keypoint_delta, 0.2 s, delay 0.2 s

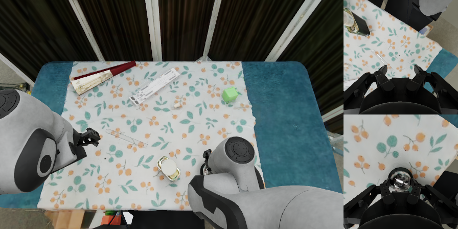R 160 768 95, 0 100 -3, 43 -2 -90, 62. L -287 606 142, 0 100 0, -88 0 -48, 82. Camera 818, 0 92 40, 100 0 0

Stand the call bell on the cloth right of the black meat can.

R502516501518498469485501541 L500500500496500498504500502
